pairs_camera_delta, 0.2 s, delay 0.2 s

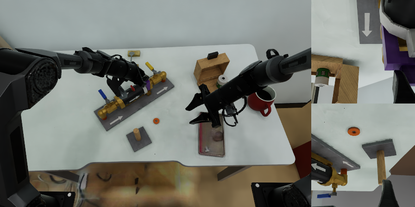R 120 38 633, -63 47 61, 17 86 -48, 45. L -48 -108 750, 52 5 85, -60 -69 41, 26. Camera 728, -3 -48 -87

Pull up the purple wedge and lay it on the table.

R: position x=+0 y=+0 z=+0 rotation rx=+0.0 ry=-0.1 rz=+0.0 grip=+1 | L: position x=-41 y=-56 z=-59 rotation rx=+9.8 ry=-6.3 rz=+6.9 grip=-26
